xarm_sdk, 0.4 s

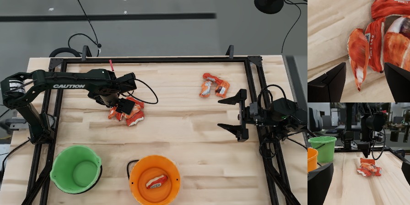R 24 -217 205, 10 99 1, 99 -10 3, 80. L 112 177 70, 9 -2 -100, -43 -90 -2, 43. Camera -288 21 1040, 39 0 -92, -1 -100 0
right.set_servo_cartesian([23.7, -216.7, 204.7, 61.3, -88.3, -157.3])
right.set_gripper_position(850)
left.set_servo_cartesian([111.8, 176.5, 70.0, -178.8, -5.0, -25.5])
left.set_gripper_position(453)

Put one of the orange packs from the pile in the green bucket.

right.set_servo_cartesian([23.8, -216.6, 204.5, 62.3, -88.4, -158.3])
left.set_servo_cartesian([124.7, 175.9, 66.4, -178.9, 12.4, -25.8])
left.set_gripper_position(457)
